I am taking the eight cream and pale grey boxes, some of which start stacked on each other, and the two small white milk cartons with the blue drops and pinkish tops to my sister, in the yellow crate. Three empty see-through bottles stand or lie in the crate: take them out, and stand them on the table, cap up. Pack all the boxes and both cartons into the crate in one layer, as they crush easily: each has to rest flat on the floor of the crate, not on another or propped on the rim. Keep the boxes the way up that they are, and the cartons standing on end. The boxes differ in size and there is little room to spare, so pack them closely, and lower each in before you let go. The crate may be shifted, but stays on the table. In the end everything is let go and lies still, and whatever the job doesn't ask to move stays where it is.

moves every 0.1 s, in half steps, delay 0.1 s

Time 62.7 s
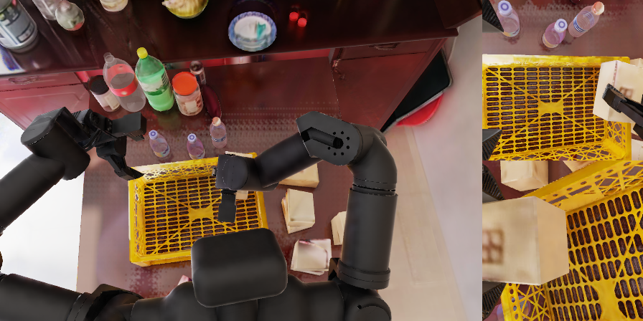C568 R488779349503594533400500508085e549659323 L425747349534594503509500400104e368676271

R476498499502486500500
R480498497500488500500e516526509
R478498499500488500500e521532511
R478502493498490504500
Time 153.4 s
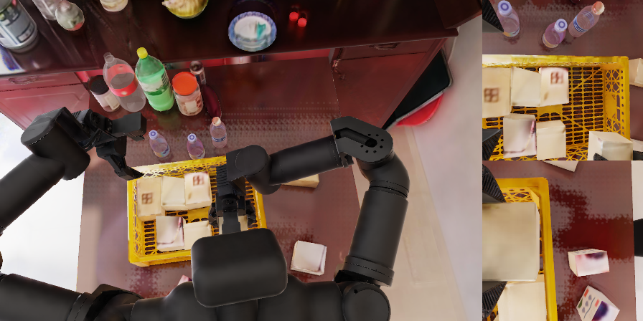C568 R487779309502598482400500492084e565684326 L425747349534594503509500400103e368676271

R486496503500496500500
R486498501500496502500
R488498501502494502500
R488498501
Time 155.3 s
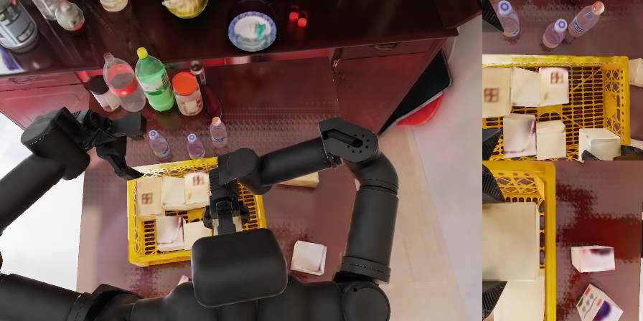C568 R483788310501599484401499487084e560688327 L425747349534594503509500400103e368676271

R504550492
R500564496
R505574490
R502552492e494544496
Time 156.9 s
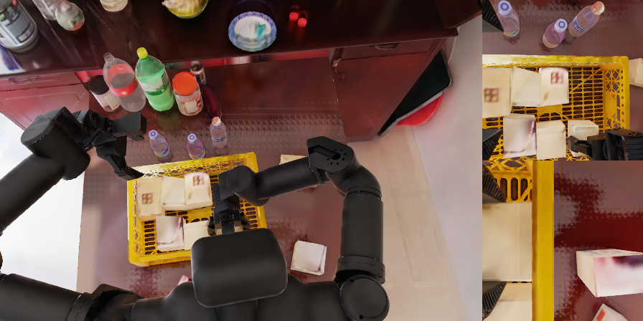C568 R484813309502599483401500487084e556707325 L425747349534594503509500400103e368676271

R500508496
R500504498e502514496
Re502512496
R498502496
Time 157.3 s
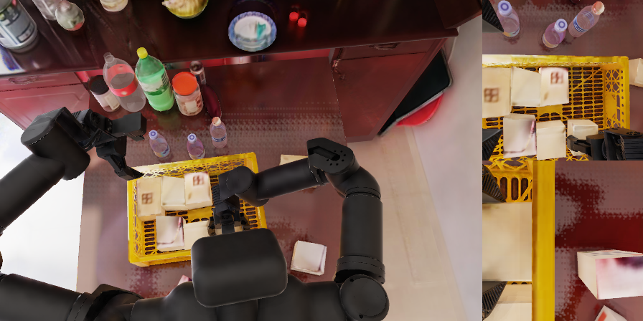C568 R484814309502599483401500486084e556708324 L425747349534594503509500400103e368676271

hold
hold
R500502500500500500514
R500502500500500500506
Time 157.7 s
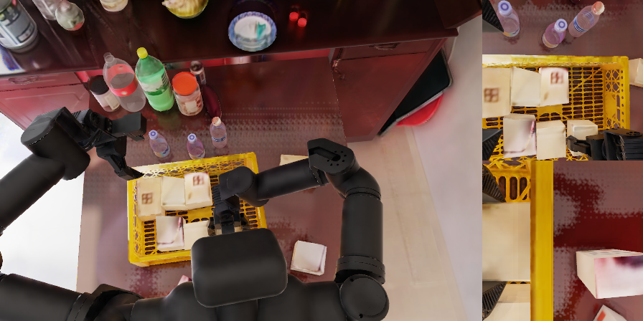C568 R484814309502599483401500487085e557709324 L425747349534594503509500400103e368676271

hold
hold
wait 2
R496494506497502516500
R493488512494506530500
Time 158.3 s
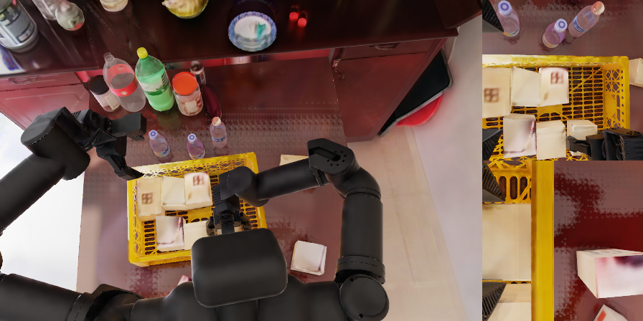C568 R482814309497598482401495486090e560709323 L425747349534594503509500400103e368676271

R497486516494508534500
R494488508496508536500
R484490501496508532500
R476490497495506528500
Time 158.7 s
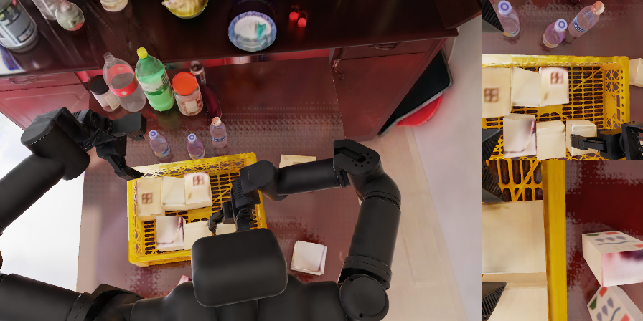C568 R481811311474595480404472492090e570708322 L425747349534594503509500400103e368676271

R466494494497502516500
R466500496
R456498494
R454496492
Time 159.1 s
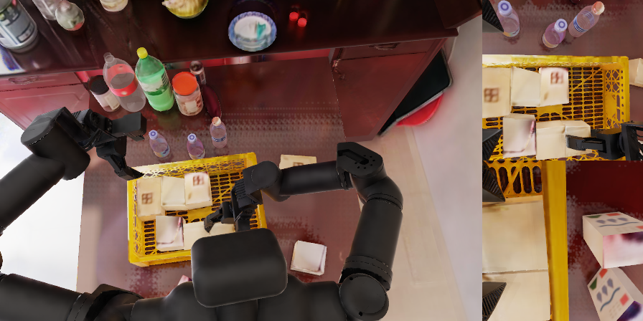C568 R474811310466592480407464494091e570711321 L425747349534594503509500400103e368676271

R452496491
R454496492
R452496491
R452496493
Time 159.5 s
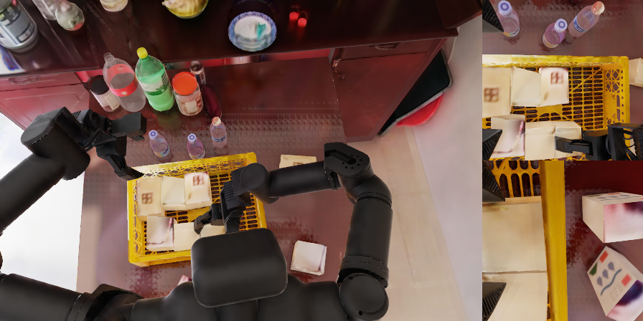C568 R466811309466592480407464494091e563712322 L425747349534594503509500400103e368676271

R452494491
R454496492
R470496494
R482494497
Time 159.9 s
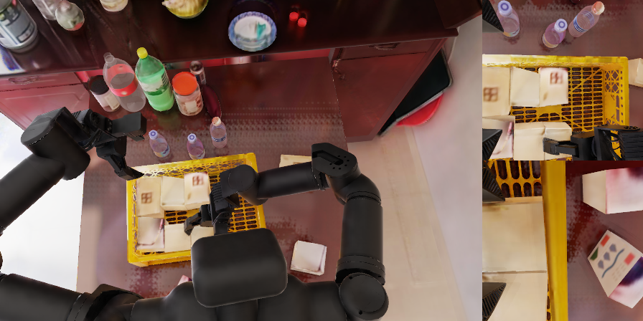C568 R459811308466592480407464493091e558713322 L425747349534594503509500400103e368676271

R496470498
R502444498
R500406502
R500386506
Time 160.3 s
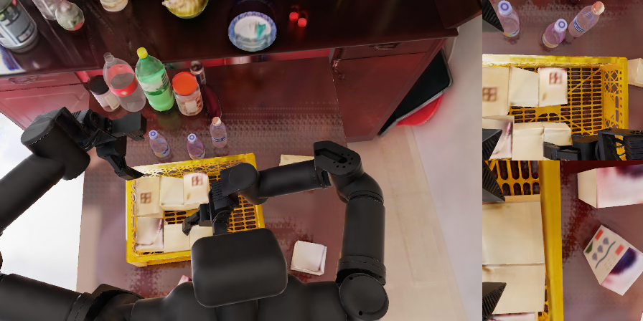C568 R460804307466592479407464494091e560711323 L425747349534594503509500400103e368676271

R513388519502498502500
R530400530504494500500
R523444525
R505480512
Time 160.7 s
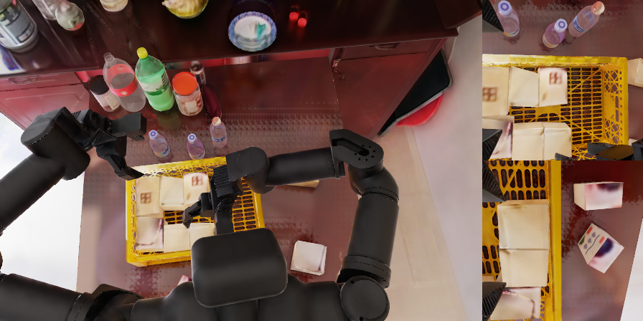C568 R463784311466592479407464492090e566701325 L425747349534594503509500400103e368676271

hold
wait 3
R525494515504484498500
R550490533508468496500
R557500553512472497500
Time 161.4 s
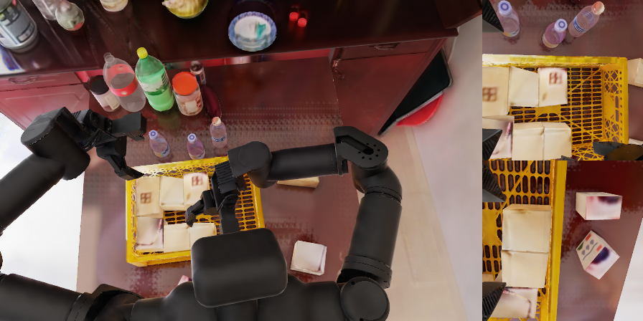C568 R469781313470593477409465478090e568698325 L425747349534594503509500400103e368676271

R557510553512476497500
R552514543508478496500
R550514543508480496500
R554516543508478498500
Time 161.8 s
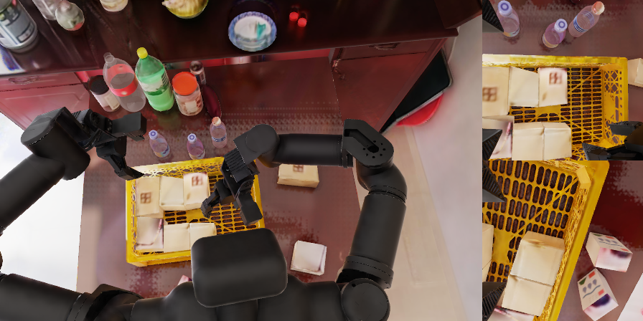C568 R480784321476595479414469460090e569694325 L425747349534594503509500400103e368676271

R552516543508478498500
R554516545508478496500
R556516543508476496500
R550516541508478496500
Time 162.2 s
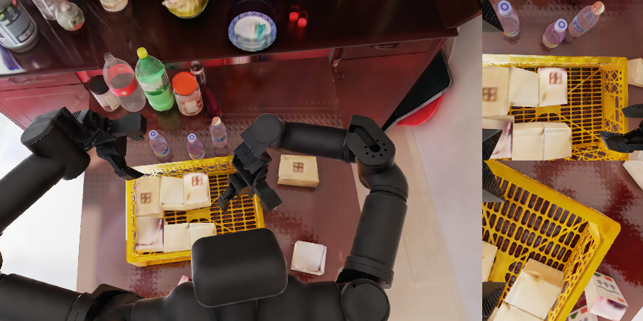C568 R492787330482596480423473443090e569693325 L425747349534594503509500400103e368676271

R546514538508478498500
R550514541508476498500
R548512537506478498500
R548512537506478498500
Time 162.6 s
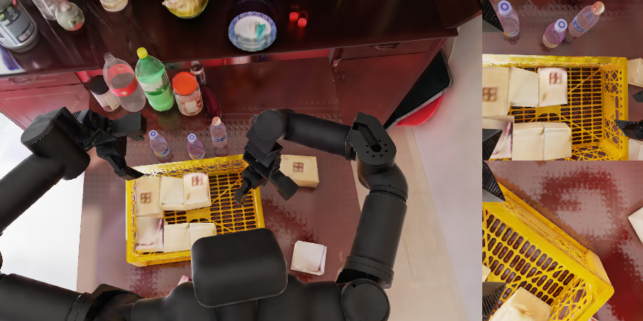C568 R503790338487598483434479428090e569693325 L425747349534594503509500400103e368676271

R550514539508476498500
R546514536508478498500e508484498
R546514532506478498500e510476501
R558514539508476496500
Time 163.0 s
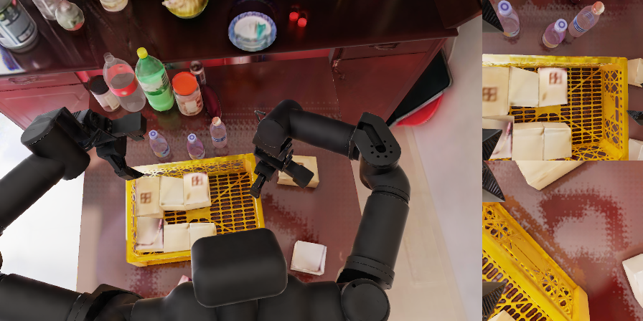C568 R514794346491599487448484416090e571692324 L425747349534594503509500400103e368676271

R554514535508478496500
R550514533508476496500
R552514535508474496500e516470495
R554514533506476496500e516470495
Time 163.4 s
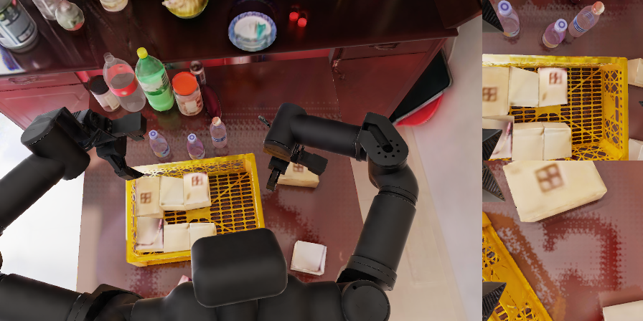C568 R525797354495599491463490407090e575689323 L425747349534594503509500400103e368676271

R560514537508476496500
R556516535508478496500
R551514527506480496500
R531508518502486498500
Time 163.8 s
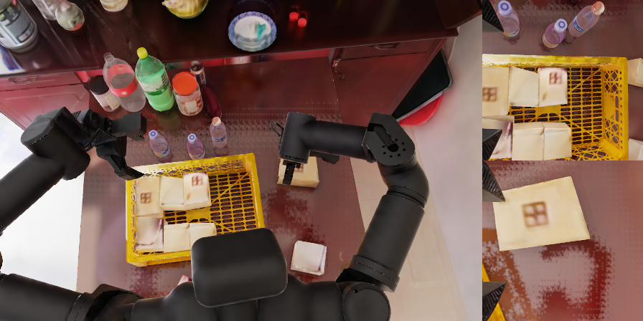C568 R536800361498600497480496402090e579685322 L425747349534594503509500400103e368676271

R525512513502490498500
R521518517504490498500
R521518511502494498500
R518516509500494500500
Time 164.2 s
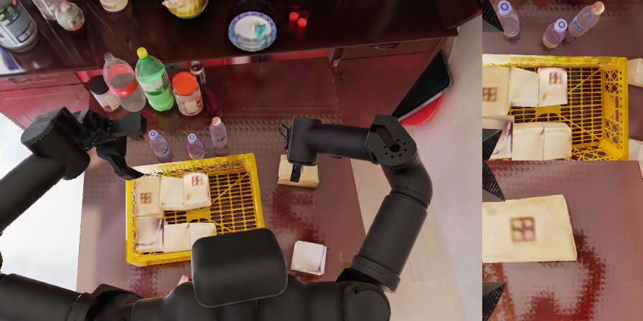C568 R540802364500600499486499401090e580685321 L425747349534594503509500400103e368676271

R514512507500494500500
R514510505
R510510505502498500500
R510510507502496500500
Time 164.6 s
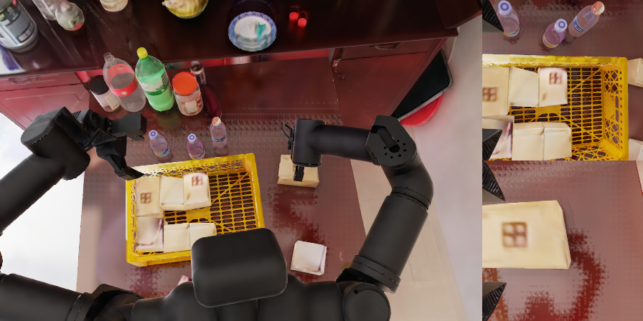C568 R542804365499600499489499401090e581685321 L425747349534594503509500400103e368676271

R508510504
R508508504500498498500
R508506502
R502504500
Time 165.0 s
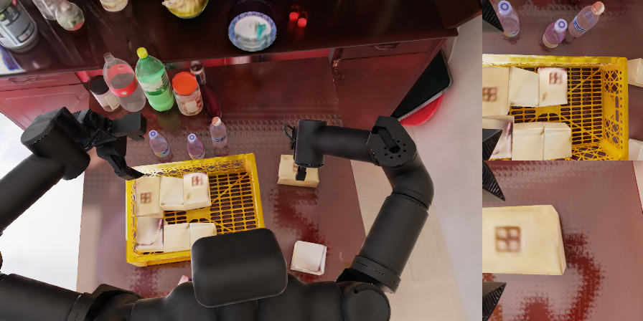C568 R544806367500600500491500400090e581686321 L425747349534594503509500400103e368676271

hold
hold
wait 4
R500520502500498500512
R500536502500498500512
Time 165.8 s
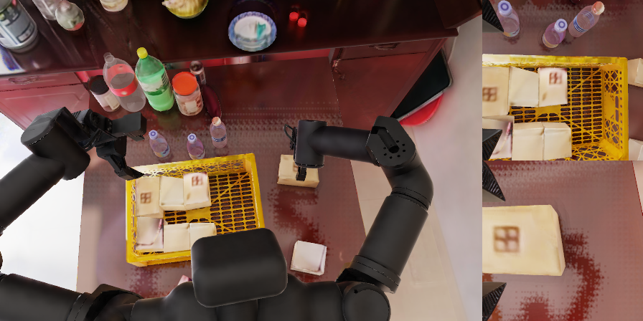C568 R544806367500600500491500400091e581687321 L425747349534594503509500400103e368676271

R502540496500500500510
R502524498500502500505
R500518500
R498518502
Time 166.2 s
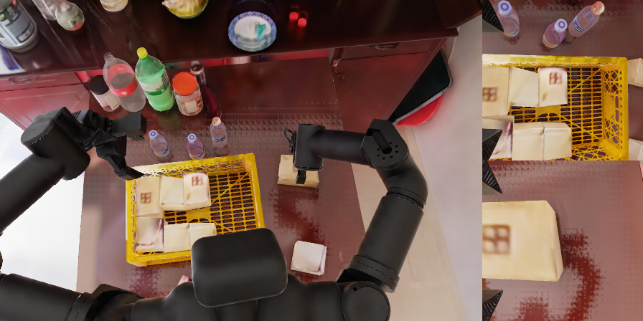C568 R544813367500600500491500400102e579691322 L425747349534594503509500400103e368676271

R498518500
R498514502
R498512502
R498510502
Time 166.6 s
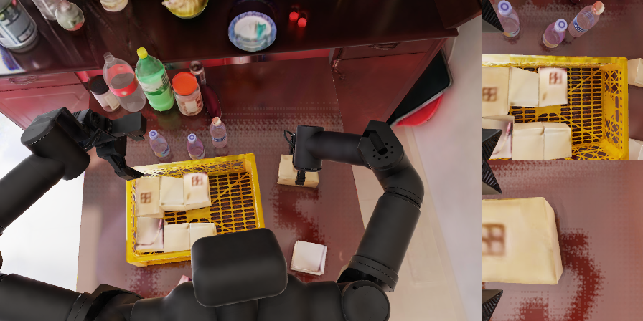C568 R544816367500600500491500400102e578693322 L425747349534594503509500400103e368676271

R498510502
R498510502
R498508502
R498504502
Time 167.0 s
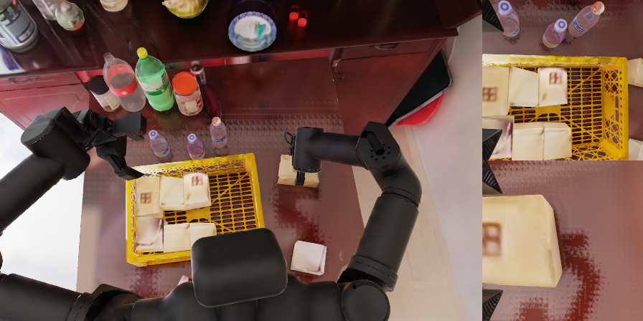C568 R544818367500600500491500400102e578694322 L425747349534594503509500400103e368676271

hold
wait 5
R500500502500500500494
R500500502500500500494
R500500498500500500487
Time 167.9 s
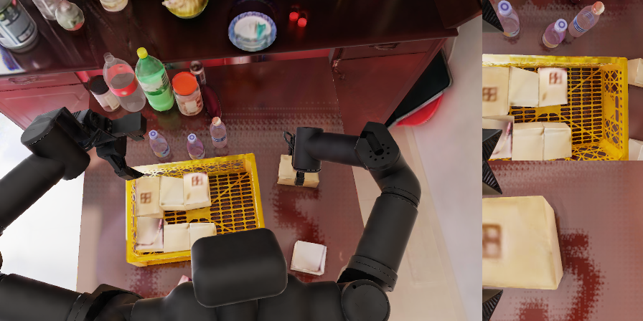C568 R544818367500600500491500400099e577695322 L425747349534594503509500400103e368676271

R500500498500500500487
R500500498500500500487
R502500498500500500487
R502500498500500500494
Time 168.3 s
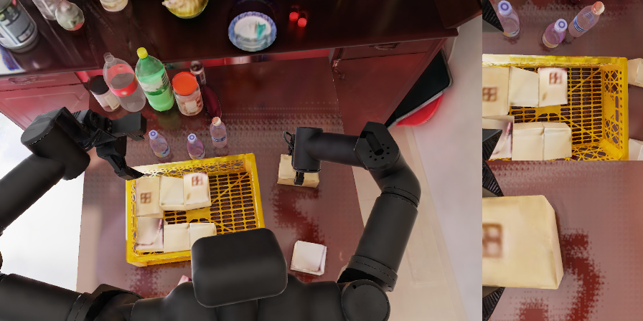C568 R544818367500600500491500400092e578694322 L425747349534594503509500400103e368676271

R502500498500500500494
R502454498500500500494
R502410498500500500504
R499384510
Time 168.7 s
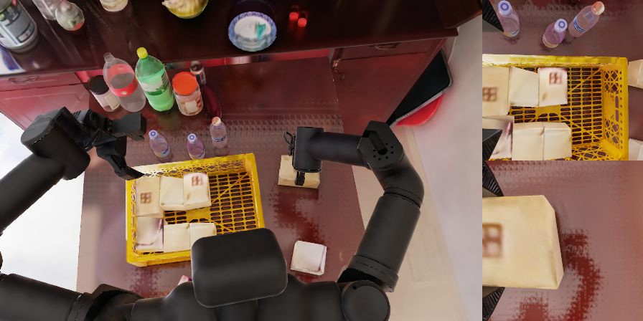C568 R544813366500600499491499400093e579691322 L425747349534594503509500400103e368676271

R497382510
R482386503
R466388498e494426494
R458420496502514502500e480452501
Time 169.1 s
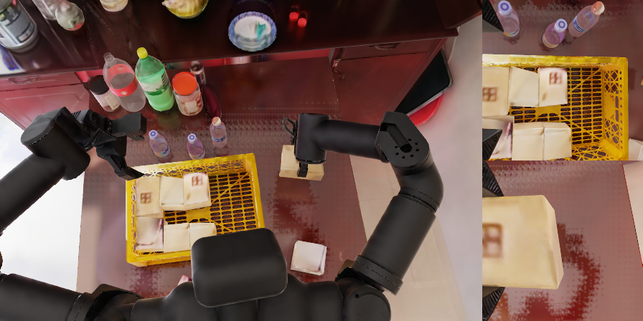C568 R541789365500600499491499400093e582678320 L425747349534594503509500400103e368676271

R464452500502530498500
R458474492500536500500
R448480489500534502500
R445488487500534502500
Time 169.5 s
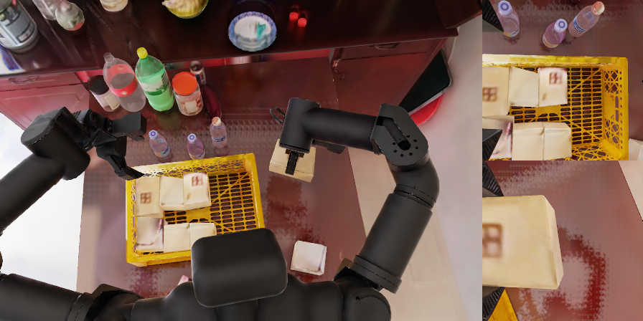C568 R533782363500600500467500406093e577675322 L425747349534594503509500400103e368676271

R441492487500536500500
R437496483500536500500e453506516
R437498485500536502500e455494512
R446496489502536498500
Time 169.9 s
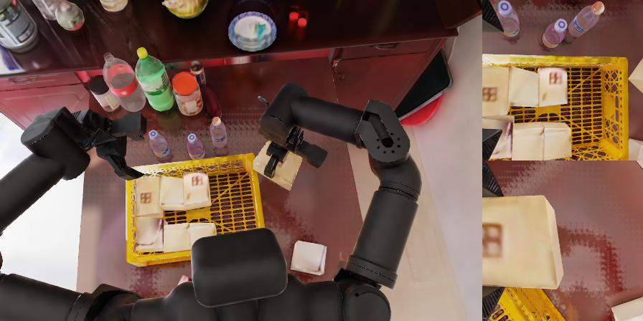C568 R520781358499600499442499418093e569677325 L425747349534594503509500400103e368676271

R448498489502536498500
R445498487500534500500
R447498487500534500500
R447498487502536498500
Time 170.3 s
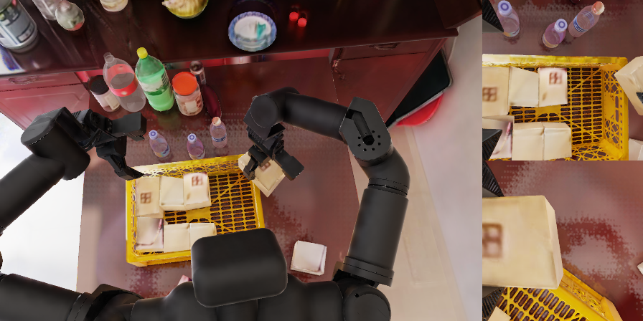C568 R507780355499600500422499437093e563677326 L425747349534594503509500400103e368676271

R447500483500536498500
R445500479500534500500
R443498481500534500500
R467498486500518500500
